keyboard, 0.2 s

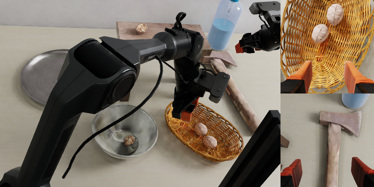R 395 516 739, -24 80 54, 93 3 37, 66. L 218 602 544, 29 96 -1, -43 12 -90, 43. Camera 704, 10 71 70, 99 -14 0

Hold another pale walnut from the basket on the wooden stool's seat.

R> d3 f39 w7 k4 e3 l2 L> d17 f3 w2 i1 e9 l2 x1
